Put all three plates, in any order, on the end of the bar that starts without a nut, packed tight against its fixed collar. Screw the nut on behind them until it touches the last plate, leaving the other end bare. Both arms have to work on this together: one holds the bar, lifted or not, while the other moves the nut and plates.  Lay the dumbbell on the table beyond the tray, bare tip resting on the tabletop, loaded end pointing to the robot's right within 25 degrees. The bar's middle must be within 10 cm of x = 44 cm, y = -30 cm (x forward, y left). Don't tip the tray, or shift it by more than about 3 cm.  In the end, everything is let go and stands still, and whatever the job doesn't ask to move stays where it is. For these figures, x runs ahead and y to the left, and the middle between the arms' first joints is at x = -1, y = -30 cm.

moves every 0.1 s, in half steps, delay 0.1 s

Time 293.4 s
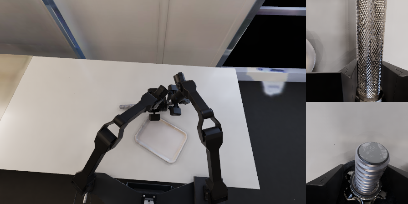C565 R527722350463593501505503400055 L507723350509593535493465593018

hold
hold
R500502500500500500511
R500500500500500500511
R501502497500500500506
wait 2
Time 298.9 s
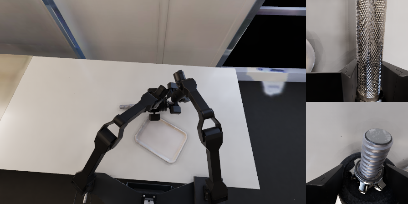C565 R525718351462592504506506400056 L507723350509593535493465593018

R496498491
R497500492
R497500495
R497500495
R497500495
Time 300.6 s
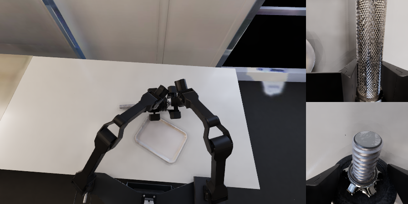C565 R526719350461588527509533406064 L507723350508593535493465593018

R498498501523496501460
R500498500508498502460
R498496501501500502460
R498502497500500500460
R499502498500500500460
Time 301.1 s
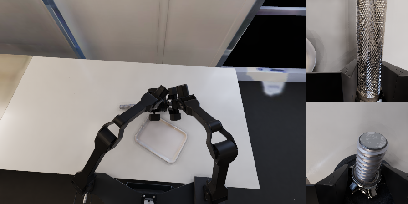C565 R526719351459582539510547412042 L507723350508593535493465594018

R499502498498498501460
hold
hold
hold
hold
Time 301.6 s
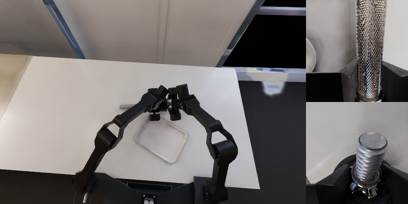C565 R526719351459582539510547412042 L507723350508593535493465594018

hold
R499500498492500498490
R499500496484502499490
R499500498480502499490
R500500500500500500490
R500500500500500500490
hold
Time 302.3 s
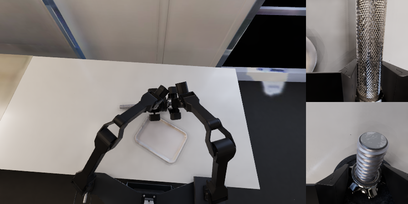C565 R526719351460585534510540409042 L507723350509593535493466594018

hold
hold
hold
R500500500500500500525 L500500500500500500526
R500500500500500500525 L500500500500500500526
R499502498498500501524 L500500500500500500524
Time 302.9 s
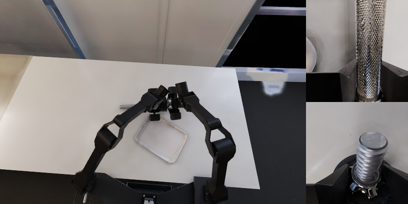C565 R526720350460586532510538408060 L507724350508593535493466594040

R499498503500500500506
R501496504
hold
hold
hold
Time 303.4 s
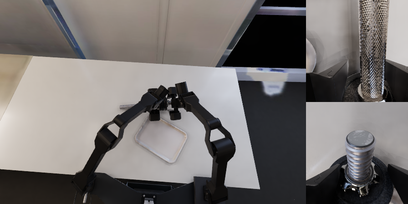C565 R526720350460586532510538408065 L507723350508593535493465594043

hold
R519462485 L496458483
R536424468 L490418465
R530402477500500500521 L492402471500500500540
R516402491499502498521 L492414491500498500540
R503442498499500498510 L492450503500498500529
R503482501 L494478502498498501507
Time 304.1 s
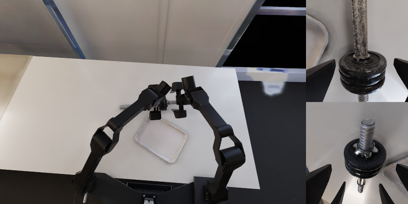C565 R529699347459585533511540409088 L508704345511593536494465593082

R504508499 L494498502
R504506499 L494498502
R504504499 L494494502
R504504499 L496496501
R503504498 L496496501
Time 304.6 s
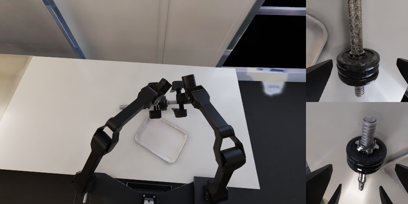C565 R529698347459585532511539409086 L508701346510593536494465593086

R502504499 L496496501
L496498501
L496496501
L496498501
L495500503
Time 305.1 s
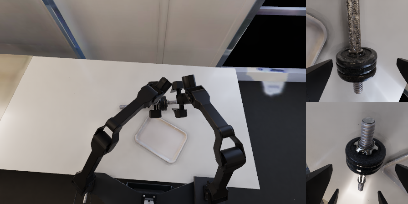C565 R529699347460586532511539409086 L508698346510593536494465593086

L497502502
L496504501
L496506501
L496506501
L496506501
L496504501
L497504499
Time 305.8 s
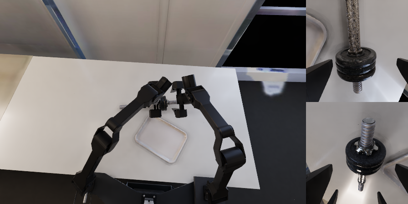C565 R529699347460586532511539409086 L508698346510593535494465594086

hold
hold
hold
hold
hold
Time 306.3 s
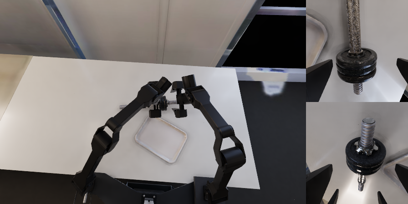C565 R529699347460586532511539409086 L507699346510593535494465594086

hold
hold
hold
hold
hold
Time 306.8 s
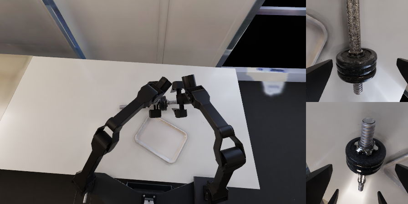C565 R529699347460586532511539409086 L507699346510593535494465594086

hold
hold
hold
hold
hold
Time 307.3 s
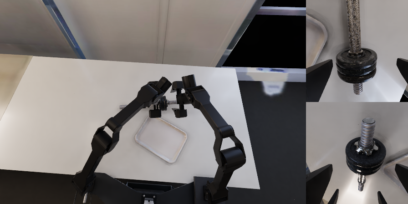C565 R529699347460586532511539409086 L507699346510593535494465594086

done
